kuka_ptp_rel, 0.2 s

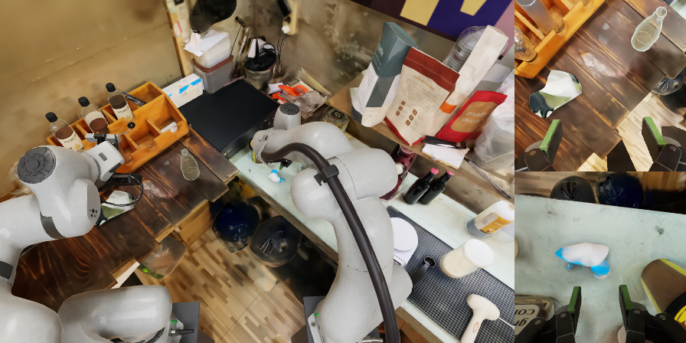R joints 31 24 -17 -116 15 143 -135, 603 -148 95, 6 5 -100, 63 77 8, 42. L joints 4 -63 5 -161 2 125 11, 344 349 384, 46 0 -89, -4 -100 -2, 86. Camera -127 -23 1100, 57 -3 -82, -4 -100 1

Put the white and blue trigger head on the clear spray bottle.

R: PTP_REL {A1 -0.35, A2 0.63, A3 0.55, A4 0.01, A5 -0.03, A6 0.88, A7 -2.00}
R: GRIP(43.0)
